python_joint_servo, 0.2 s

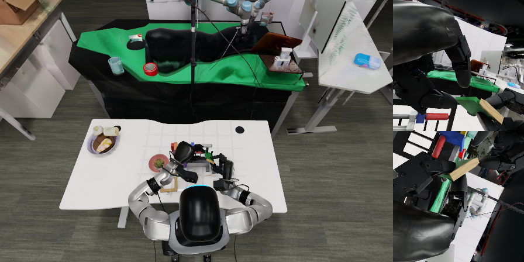R joints -21 -50 58 -8 12 -18 -79, 309 -84 243, 60 80 5, 54 -45 71, 6, tips -8 80 125, 3 95 122, -44 50 62. L joints -44 39 -48 -15 15 15 16, 318 -37 268, 22 -69 -69, -40 58 -71, 22, tips -14 -73 125, -13 -105 125, -52 -47 58. Camera -146 11 1138, 57 -3 -82, -7 -100 -1
right.servo_j([-0.360, -0.881, 1.008, -0.143, 0.204, -0.307, -1.378])
right.gripper.move(0.006)
right.move_thumb(-0.008, 0.080, 0.125)
right.move_index(0.003, 0.095, 0.122)
right.move_middle(-0.044, 0.050, 0.062)
left.servo_j([-0.775, 0.675, -0.839, -0.265, 0.269, 0.260, 0.272])
left.gripper.move(0.022)
left.move_thumb(-0.014, -0.073, 0.125)
left.move_index(-0.013, -0.105, 0.125)
left.move_middle(-0.052, -0.047, 0.058)

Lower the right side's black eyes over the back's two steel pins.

right.servo_j([-0.351, -0.877, 1.010, -0.157, 0.196, -0.305, -1.380])
right.gripper.move(0.000)
left.gripper.move(0.019)
left.move_index(-0.014, -0.105, 0.125)
